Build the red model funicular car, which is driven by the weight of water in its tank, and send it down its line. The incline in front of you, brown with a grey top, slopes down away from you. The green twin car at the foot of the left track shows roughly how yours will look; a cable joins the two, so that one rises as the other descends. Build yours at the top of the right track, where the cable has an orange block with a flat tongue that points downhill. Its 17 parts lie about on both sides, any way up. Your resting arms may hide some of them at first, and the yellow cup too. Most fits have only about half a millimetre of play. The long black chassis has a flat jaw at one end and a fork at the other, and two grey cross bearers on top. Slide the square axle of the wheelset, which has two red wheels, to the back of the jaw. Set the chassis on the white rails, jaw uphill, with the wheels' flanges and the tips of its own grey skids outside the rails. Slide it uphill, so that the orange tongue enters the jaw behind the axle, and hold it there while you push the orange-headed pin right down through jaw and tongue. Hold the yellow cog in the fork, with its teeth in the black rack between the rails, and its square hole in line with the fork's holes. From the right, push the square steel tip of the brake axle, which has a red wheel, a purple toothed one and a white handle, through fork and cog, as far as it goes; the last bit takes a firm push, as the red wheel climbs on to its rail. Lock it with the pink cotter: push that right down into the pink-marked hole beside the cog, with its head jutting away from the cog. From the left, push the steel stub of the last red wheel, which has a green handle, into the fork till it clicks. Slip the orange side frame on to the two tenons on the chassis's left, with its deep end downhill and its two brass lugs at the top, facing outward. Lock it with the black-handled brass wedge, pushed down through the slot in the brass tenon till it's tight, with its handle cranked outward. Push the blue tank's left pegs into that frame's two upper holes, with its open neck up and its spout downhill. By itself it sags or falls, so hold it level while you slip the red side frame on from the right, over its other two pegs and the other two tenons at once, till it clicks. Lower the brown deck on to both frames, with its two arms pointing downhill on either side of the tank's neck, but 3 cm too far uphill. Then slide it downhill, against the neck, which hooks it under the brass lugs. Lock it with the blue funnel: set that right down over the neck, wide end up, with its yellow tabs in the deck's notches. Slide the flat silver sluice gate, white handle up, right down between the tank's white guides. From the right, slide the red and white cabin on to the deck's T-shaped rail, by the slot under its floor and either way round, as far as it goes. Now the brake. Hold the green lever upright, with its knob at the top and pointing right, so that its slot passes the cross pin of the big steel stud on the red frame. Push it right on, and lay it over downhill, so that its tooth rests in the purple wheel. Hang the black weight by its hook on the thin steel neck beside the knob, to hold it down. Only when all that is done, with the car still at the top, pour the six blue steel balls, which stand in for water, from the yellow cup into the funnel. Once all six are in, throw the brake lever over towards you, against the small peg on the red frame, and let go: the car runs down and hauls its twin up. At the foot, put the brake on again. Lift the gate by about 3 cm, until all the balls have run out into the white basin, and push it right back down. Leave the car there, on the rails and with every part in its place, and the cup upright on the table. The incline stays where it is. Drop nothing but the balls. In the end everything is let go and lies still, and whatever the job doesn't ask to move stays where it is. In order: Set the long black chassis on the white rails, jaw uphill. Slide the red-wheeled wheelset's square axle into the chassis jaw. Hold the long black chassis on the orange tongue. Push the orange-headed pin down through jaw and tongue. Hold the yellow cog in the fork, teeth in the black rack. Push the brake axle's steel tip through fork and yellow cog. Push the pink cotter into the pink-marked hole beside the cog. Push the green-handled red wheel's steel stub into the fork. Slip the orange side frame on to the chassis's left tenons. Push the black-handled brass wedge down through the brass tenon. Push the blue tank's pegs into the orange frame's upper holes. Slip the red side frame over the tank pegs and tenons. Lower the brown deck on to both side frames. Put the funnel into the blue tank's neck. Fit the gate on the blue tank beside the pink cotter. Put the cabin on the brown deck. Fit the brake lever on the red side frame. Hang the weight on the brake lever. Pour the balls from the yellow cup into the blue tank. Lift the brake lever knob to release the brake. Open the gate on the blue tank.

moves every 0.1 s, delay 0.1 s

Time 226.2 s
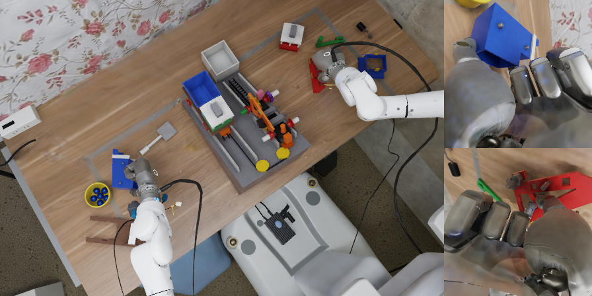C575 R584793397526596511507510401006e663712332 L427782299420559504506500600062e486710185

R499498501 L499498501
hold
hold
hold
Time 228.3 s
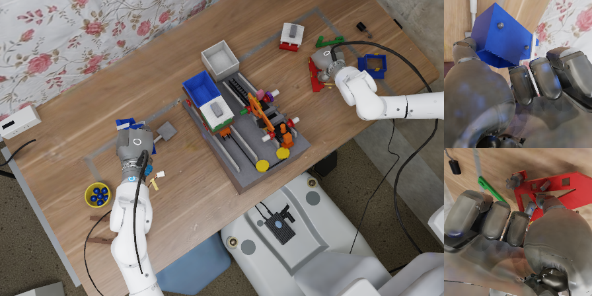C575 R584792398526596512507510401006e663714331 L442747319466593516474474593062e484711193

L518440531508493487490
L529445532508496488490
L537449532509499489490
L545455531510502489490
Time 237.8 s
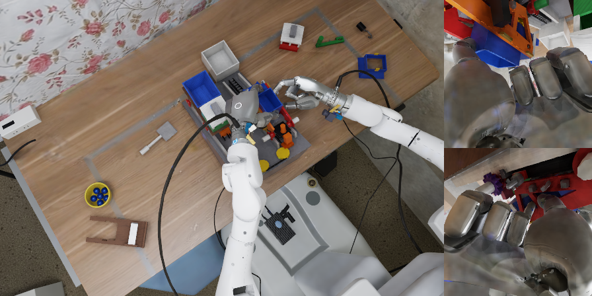C575 R539756355413527459542500409009e670740296 L531746347543586526448500585062e510740212

R506498502500500500508 L500500500500500500514
R512497505500500500508
R522493510 L498497499500500500517
R529492515 L497493498500500500507
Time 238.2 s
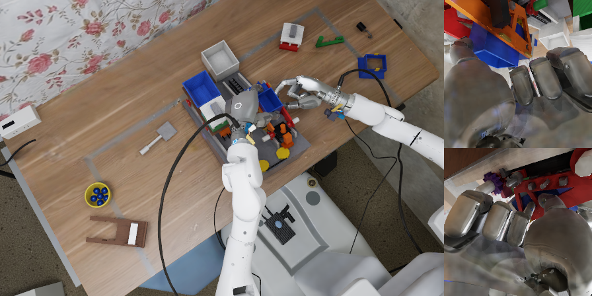C575 R541755355413526458543500410012e671739296 L530747347543586526447501585070e509740212

R522493514 L490479495
R513494510 L486466492
R513487510 L484472490502501503500
R517480513 L487486489501501504500
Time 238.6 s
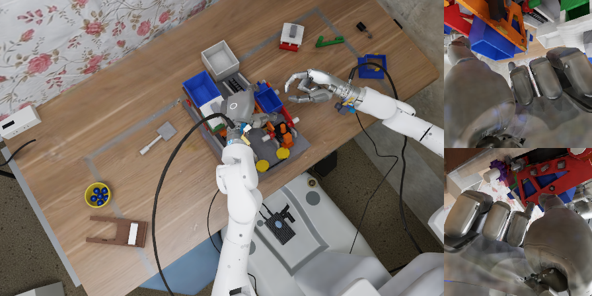C575 R549750359413526458543500410012e676735297 L526739344543587526448500585074e506738210

R518476515 L482499477499503508500
R518477514 L476501467498504511500
R516481512 L464503456497505515500
R513486511 L460505449496506517500
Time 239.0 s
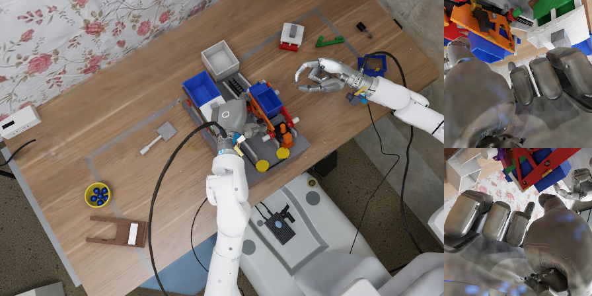C575 R554742363413526458543500410012e681731298 L518739335534592522452497588074e501734202

R509491508 L454507447496506518505
R506495506 L454509447496506518505
R504498503 L452511449496506519506
R502500503 L451514449495506518500e496463453
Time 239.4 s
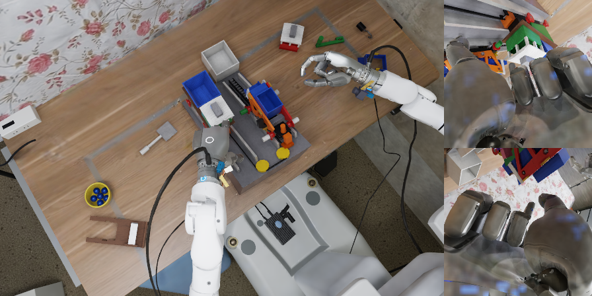C575 R557738365413526459543501410012e683729299 L499742312508599515464489593080e496721182

R502501503 L449517451495506518506e500467459
R502501503 L448519452495506518500
R501501503 L448521455495505517506
R501501503 L448522457495505517500
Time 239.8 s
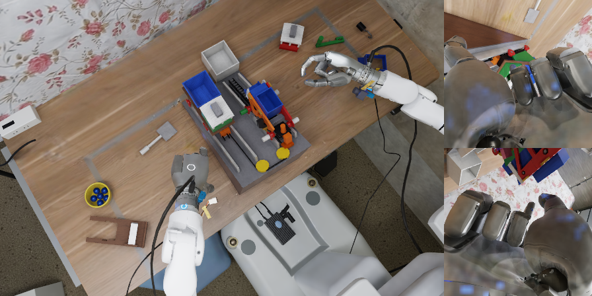C575 R557738365413526459543501410012e683729299 L481748296486599510475487596086e496712169

R501501503 L448524461495505516505
R501500502 L447525464495506516500
L446526468496506515500
L446527470496506515500
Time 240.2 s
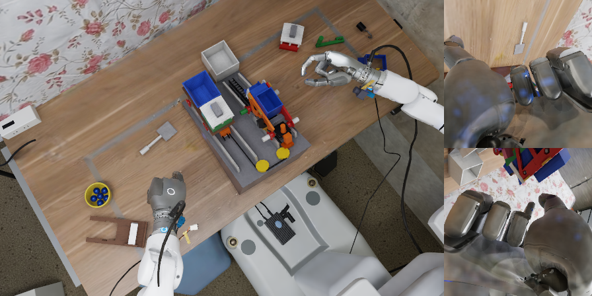C575 R558738366413527459543500410012e683729299 L457759280460592506488489599091e498708164

L446528473496505515500
L447529475497505514500
L448530477497505514500
L448532479496506514500
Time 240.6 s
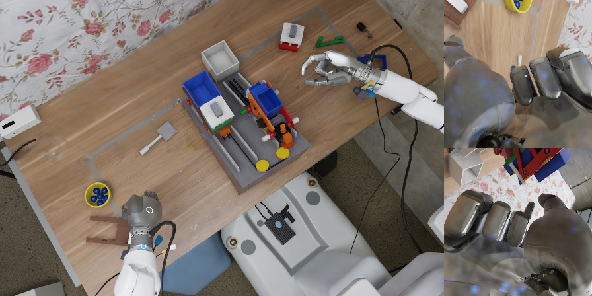C575 R558738366413527459543500410012e683729299 L437769271443582505497492600091e497707164

L451531482497506513500
L453530483497505512500
L459527486497504510500
L464523489497503509500
